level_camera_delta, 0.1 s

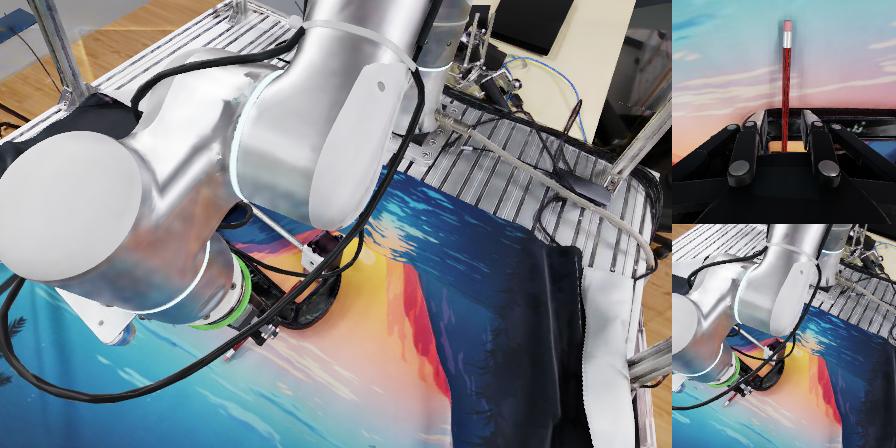R -38 641 302, 23 93 28, -77 0 64, 29. Camera 695, 10 79 60, 99 -12 0

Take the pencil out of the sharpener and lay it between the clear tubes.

R500510501500501499499
